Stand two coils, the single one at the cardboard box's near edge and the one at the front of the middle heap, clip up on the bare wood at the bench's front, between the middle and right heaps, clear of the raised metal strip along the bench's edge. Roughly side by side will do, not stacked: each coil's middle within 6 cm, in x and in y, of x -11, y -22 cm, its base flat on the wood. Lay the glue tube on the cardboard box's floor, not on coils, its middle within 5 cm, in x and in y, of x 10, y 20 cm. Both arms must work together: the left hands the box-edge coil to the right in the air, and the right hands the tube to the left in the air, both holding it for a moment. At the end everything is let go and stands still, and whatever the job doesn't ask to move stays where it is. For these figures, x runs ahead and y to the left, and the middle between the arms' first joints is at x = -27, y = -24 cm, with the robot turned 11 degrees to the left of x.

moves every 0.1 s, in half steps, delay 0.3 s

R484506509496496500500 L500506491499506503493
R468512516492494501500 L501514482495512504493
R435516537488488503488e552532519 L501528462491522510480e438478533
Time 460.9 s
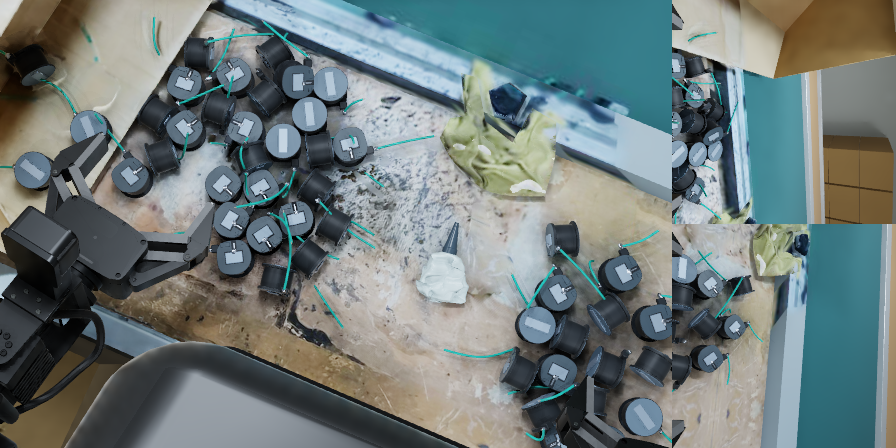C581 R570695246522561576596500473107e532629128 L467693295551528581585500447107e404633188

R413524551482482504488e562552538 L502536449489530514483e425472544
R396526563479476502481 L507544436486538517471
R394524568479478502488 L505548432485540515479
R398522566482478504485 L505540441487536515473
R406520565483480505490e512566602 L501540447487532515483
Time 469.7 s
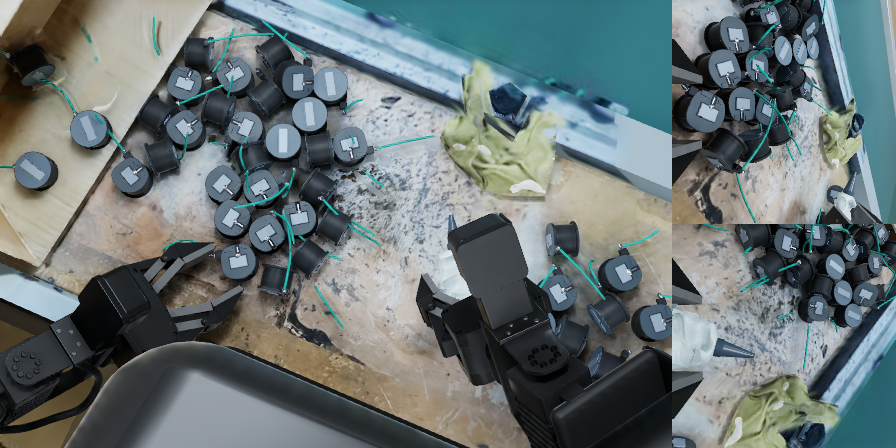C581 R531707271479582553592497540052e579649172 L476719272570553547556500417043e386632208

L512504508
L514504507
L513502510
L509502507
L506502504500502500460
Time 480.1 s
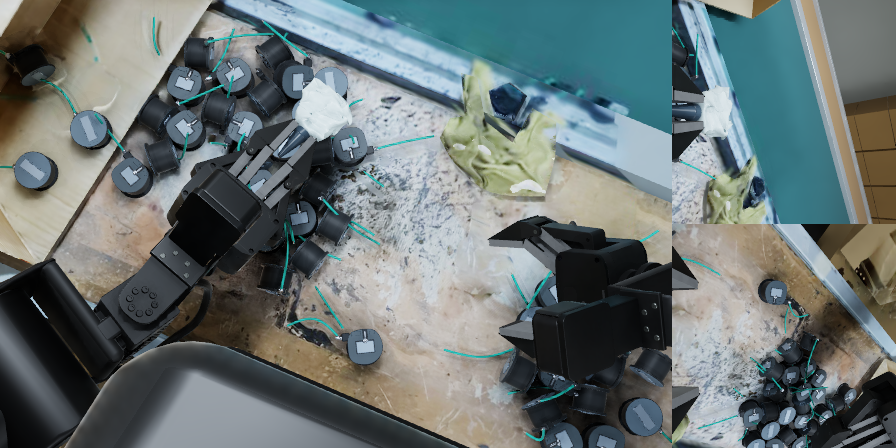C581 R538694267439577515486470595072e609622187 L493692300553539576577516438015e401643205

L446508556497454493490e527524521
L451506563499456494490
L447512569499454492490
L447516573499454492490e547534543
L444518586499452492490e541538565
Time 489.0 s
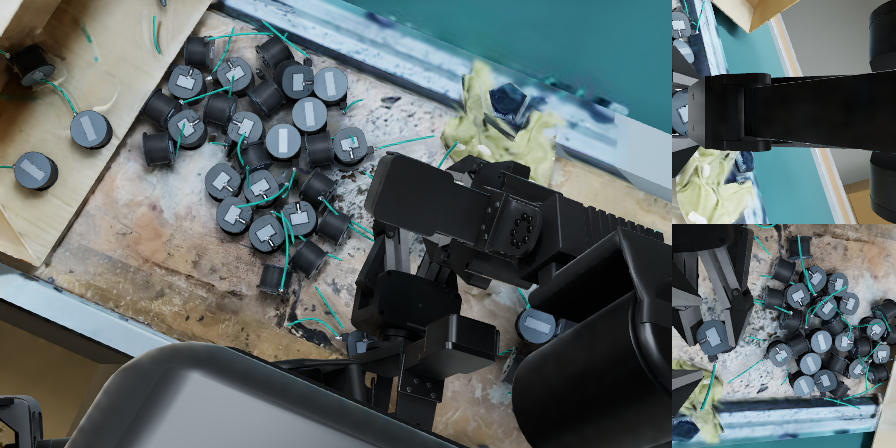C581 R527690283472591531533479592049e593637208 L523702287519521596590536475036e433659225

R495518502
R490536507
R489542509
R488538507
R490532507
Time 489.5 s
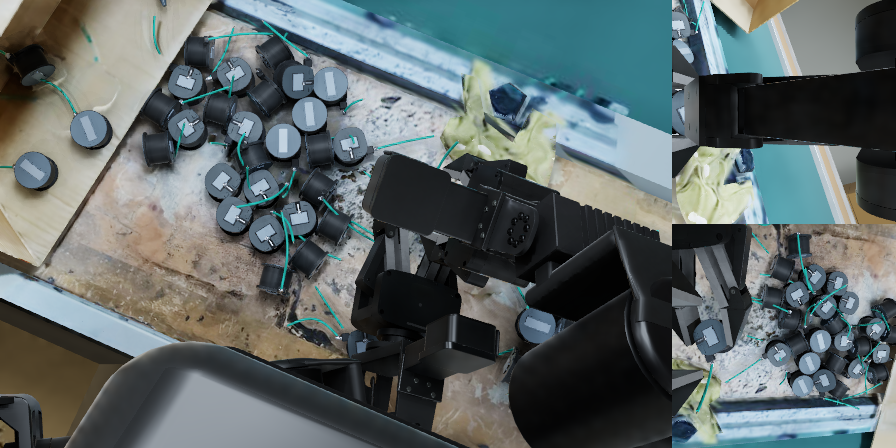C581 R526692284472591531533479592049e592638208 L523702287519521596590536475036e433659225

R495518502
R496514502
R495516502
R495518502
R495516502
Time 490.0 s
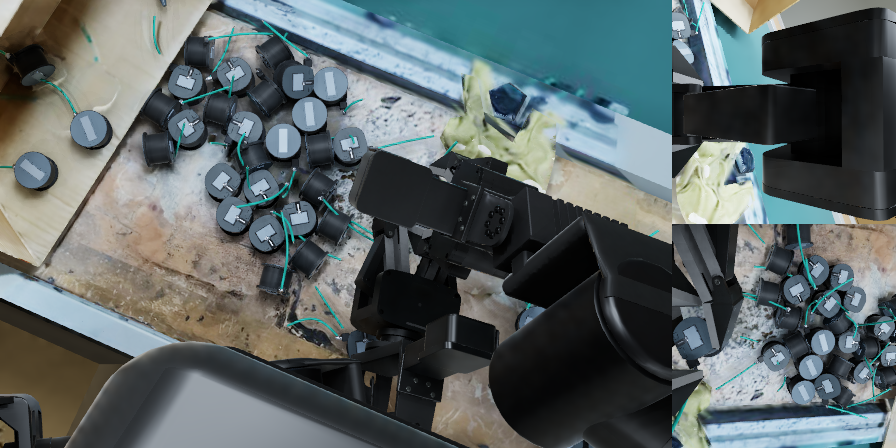C581 R524699286472591531533479592049e589641208 L523702287519521596590536475036e433659225

R496514502
R496514500
R496514500
R496510500
R497506499500500500460
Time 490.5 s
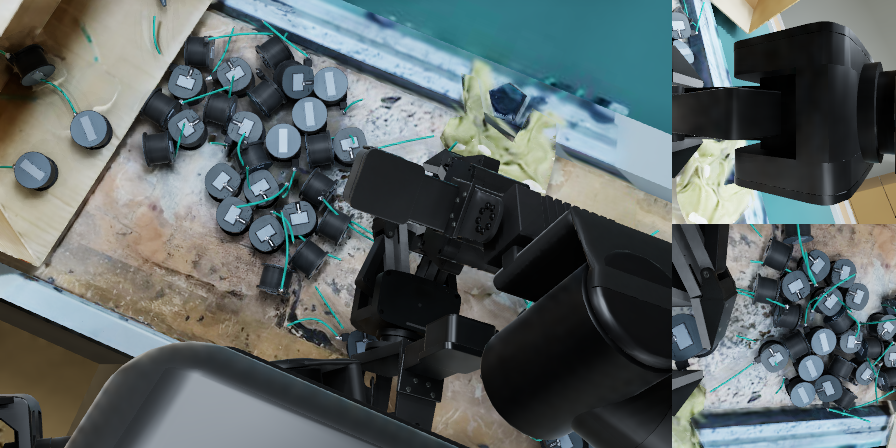C581 R523702287472591531533479592049e587642208 L523702287519521596590536475036e433659225

R499502498500500500460
R499502498500500500464
R500502500500500500465
R499502498500500500465
R500502500500500500465
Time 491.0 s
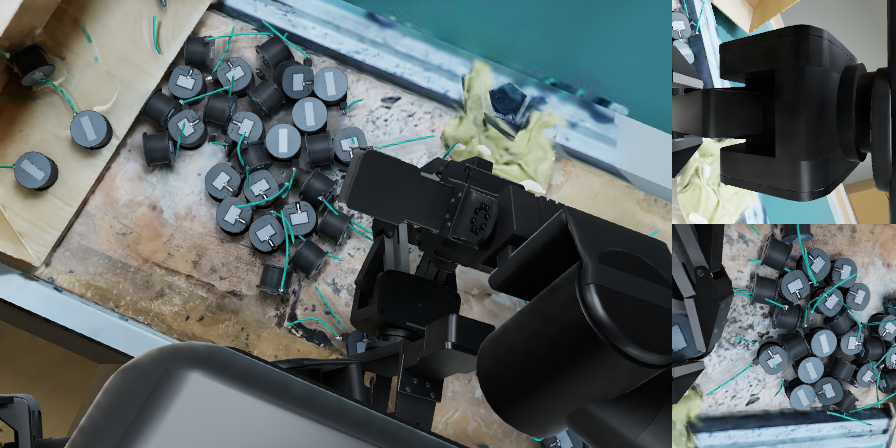C581 R522703287472591531533479592035e587642208 L523702287519521596590536475036e433659225

R502500499
R502500499
hold
hold
L500500500500500500533
L500500500500500500533
L500500500500500500528
L500500500500500500509
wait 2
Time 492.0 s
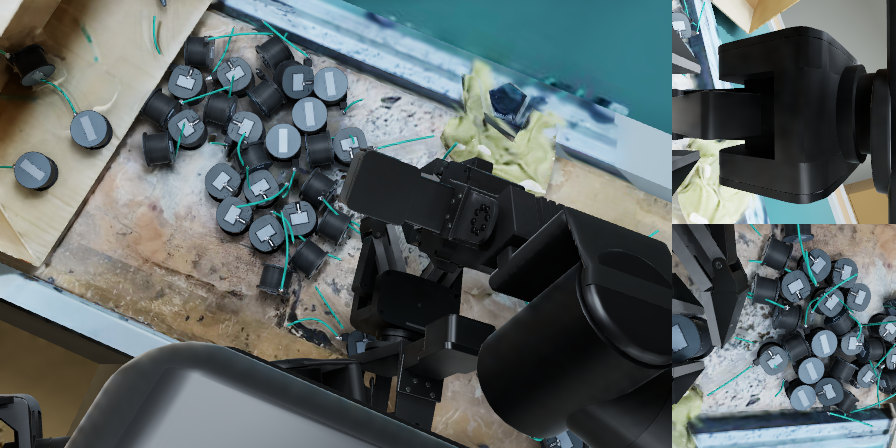C581 R522704287472591531533479592035e587642208 L523702287519521596590537475059e433659225

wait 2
R504488500 L490508482
R509478500 L482516464
R517476499 L462520464497504497500
R524480494 L449516474492506492500
R535496474 L421500515487510484500
R541512458 L402484549481516476500
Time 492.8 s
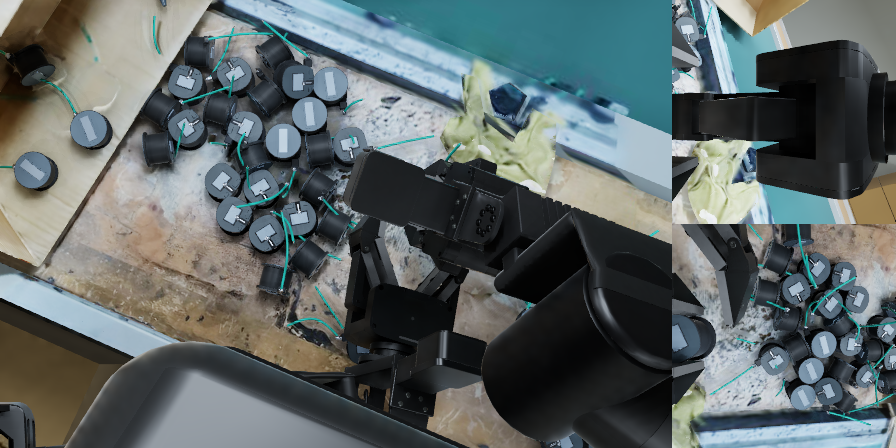C581 R523701286471591530533480592035e588642207 L521703283519521596590535474067e429658224

R529524442494496496490 L393476564484514474500
R514524433489492494490 L401476558485514476500
R487526416483484490490 L420482546488512481500
R472530401478480485490 L434484540492508486500
R460528399478478484490 L458490523494506492500
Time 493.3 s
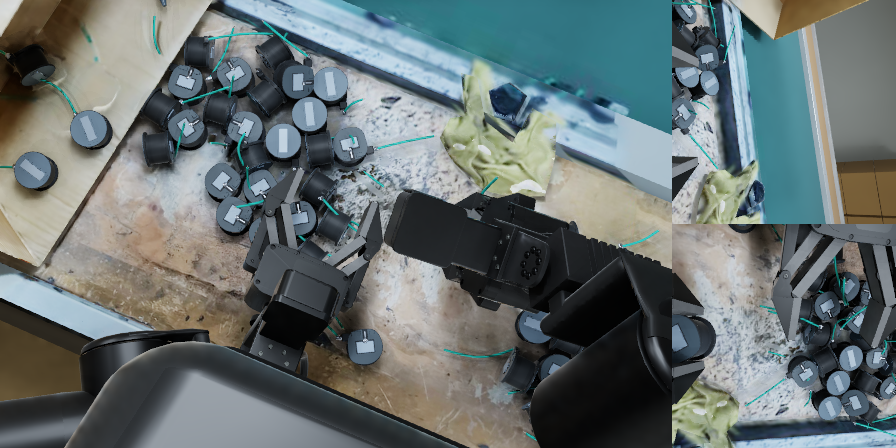C581 R531703277472592528531481593035e594639200 L501701291535529589591512460067e405651229

R458526405478476484490 L471494515497504497500
R466534427483478481490 L486498504
R477542451488482481490 L494498501
R490544476493488484490e465518530
R498540496498494486490e469518518
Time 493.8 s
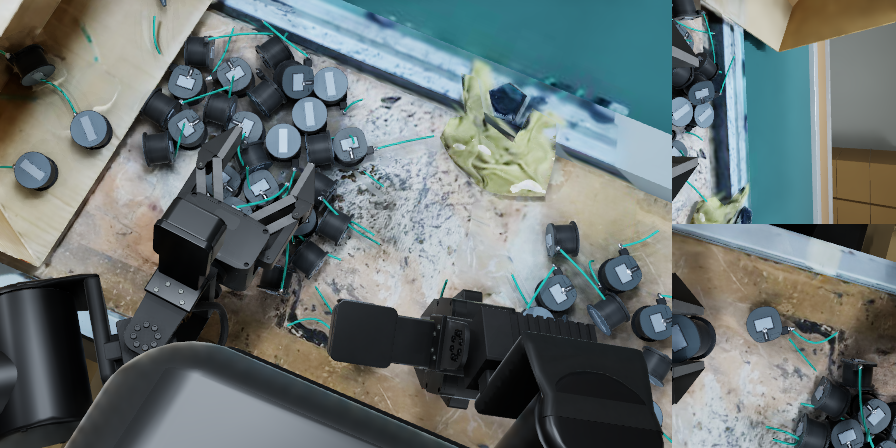C581 R525710254481598507515496599035e594638204 L490699298544531584589500454067e391643235

R498534496499498492490
R497524497500498496490
R498512501
R497504499
hold
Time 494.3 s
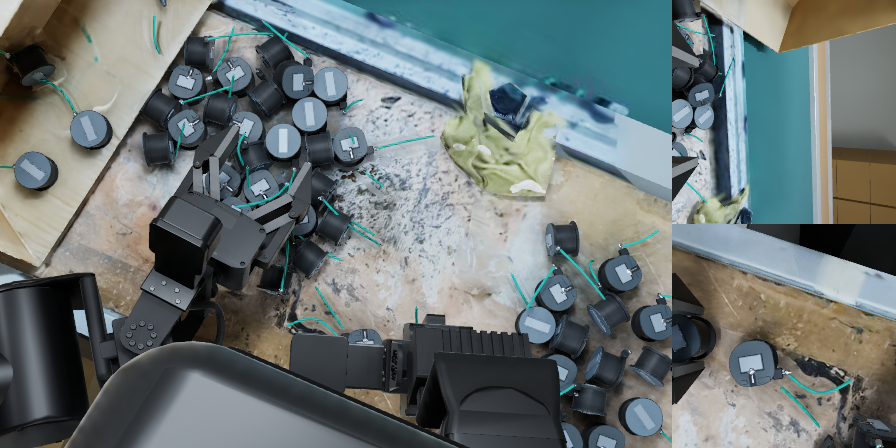C581 R522720248494600500506500600035e587641211 L489698298544531584589500454067e391642236

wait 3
R498500501500500500520
R498500501500500500520
R498500501500500500518
R501500502500500500506
hold
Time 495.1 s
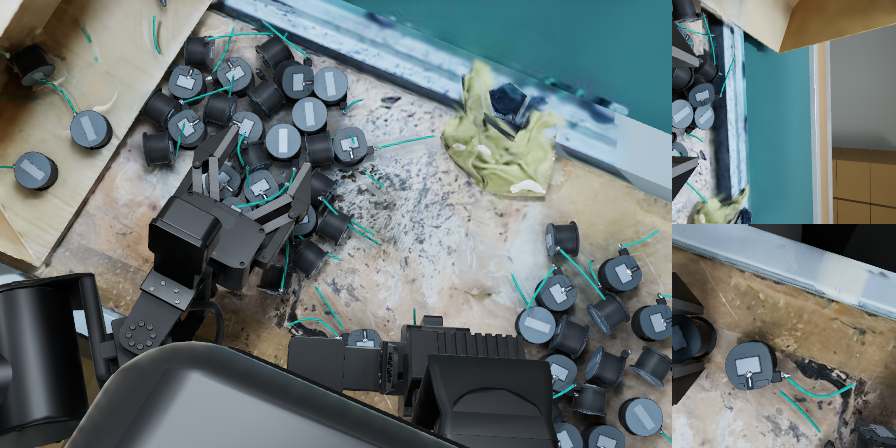C581 R522721248495600500505500600043e586642211 L489698298544531584589500454067e391642235

hold
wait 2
R500482500500502504500
R500464500500504511500
R516438502503510523500
R531422502505514531500
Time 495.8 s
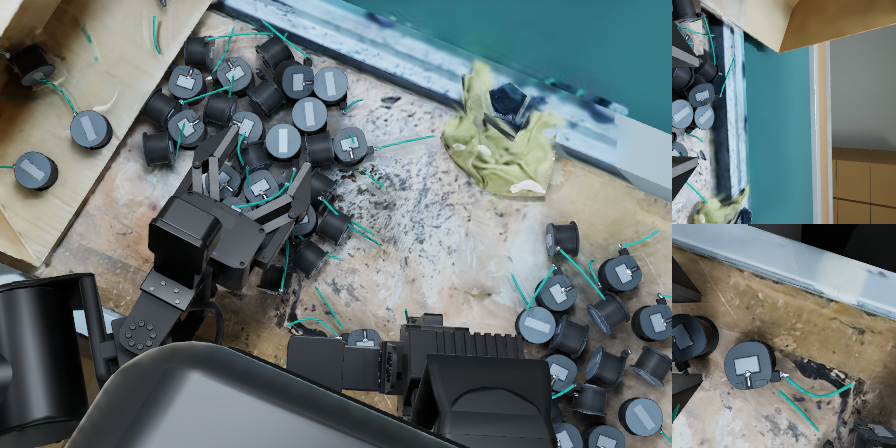C581 R522721248494600500505500600055e587641209 L489698298544531584589500454067e391642235

R555426502505520531500
R566436502505522531500
R562452501504520524500
R554462503504516518500
R535474500503510512500
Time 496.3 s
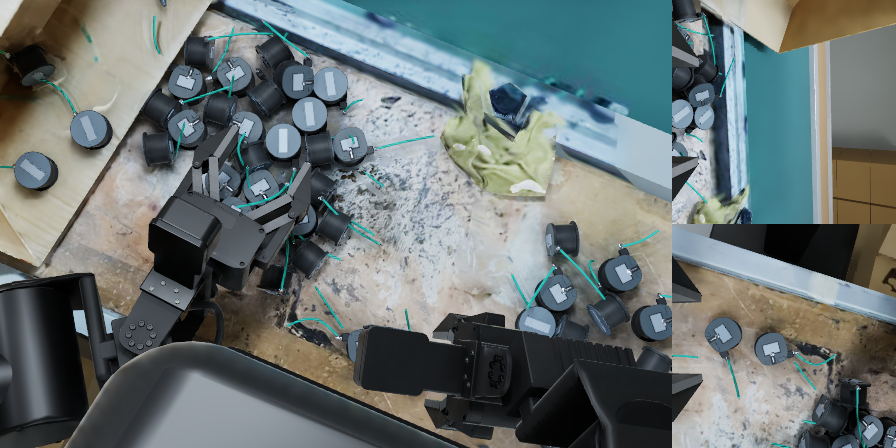C581 R528705248471596505516500599055e599634194 L489698298544531584589500454067e391642235

R527484501503508507500
R508490499
R506496499
hold
hold
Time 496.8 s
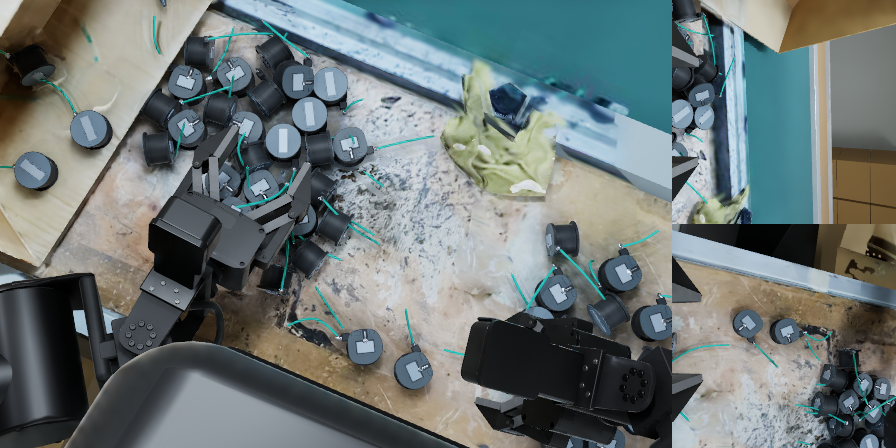C581 R537697248459591510526500597055e606625178 L489698298544531584589500454067e391642235

hold
hold
hold
hold
hold
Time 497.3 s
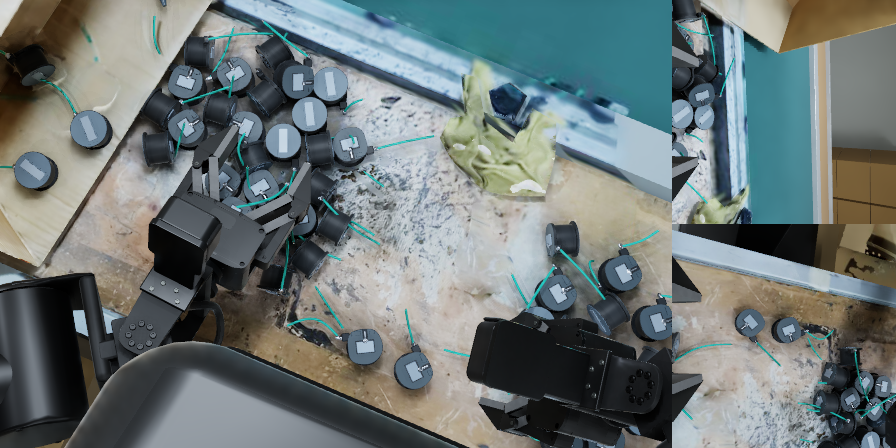C581 R538697248459591511526500596055e607625178 L489698298544531584589500454067e391642235

hold
hold
hold
hold
hold
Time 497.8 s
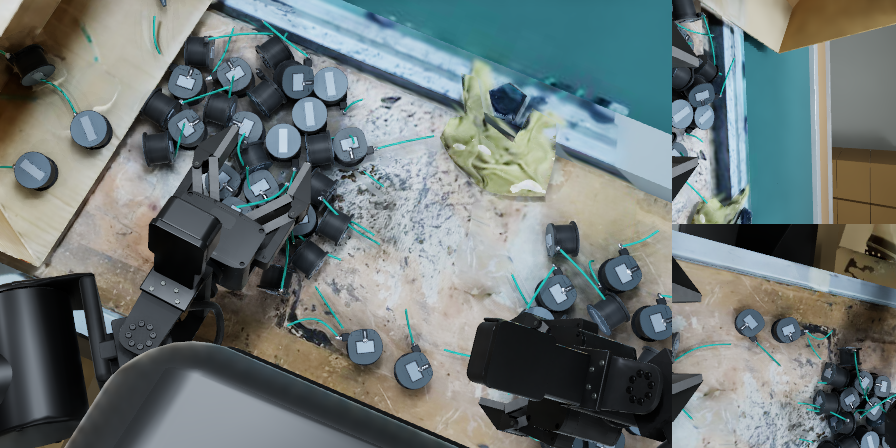C581 R538697248459591511526500596055e607625178 L489698298544531584589500454067e391642235

hold
hold
hold
hold
hold
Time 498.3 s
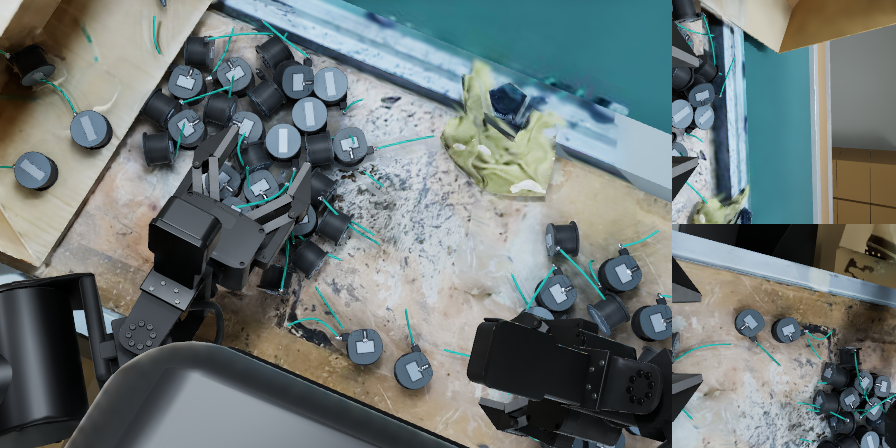C581 R538697248459591511526500596055e607625178 L489698298544531584589500454067e391642235

done
